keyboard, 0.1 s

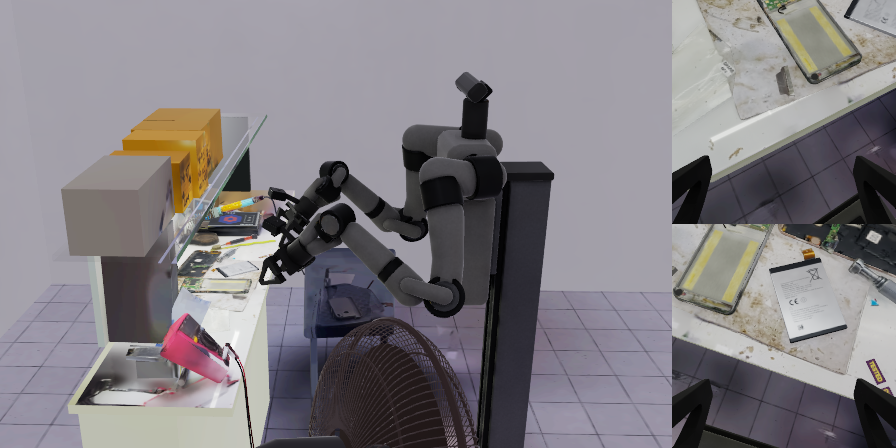R -154 717 1853, -66 72 -20, -29 -1 96, 89. L -148 715 1613, -63 69 35, 49 0 87, 89. Base. Camera 810, 0 34 94, 100 0 0

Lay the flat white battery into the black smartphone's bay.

B 4 2 -0.1
